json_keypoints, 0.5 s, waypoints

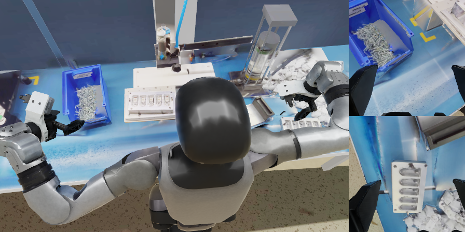R 211 -345 130, 1 5 -100, 100 -6 0, 81. L 166 348 210, 70 -39 -60, -46 -89 4, 81. Camera -185 74 740, 54 -3 -84, -6 -100 0
{"right": {"points": [210.1, -349.9, 250.0, 160.5, -341.6, 129.9, 261.2, -347.5, 130.3]}, "left": {"points": [82.2, 394.1, 282.0, 143.0, 302.9, 211.8, 189.3, 393.0, 207.9]}}

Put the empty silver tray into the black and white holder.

{"right": {"points": [208.6, -392.3, 213.9, 155.9, -394.9, 94.8, 257.0, -402.8, 93.4]}, "left": {"points": [82.3, 394.0, 282.1, 143.0, 302.7, 211.8, 189.4, 392.8, 208.0]}}
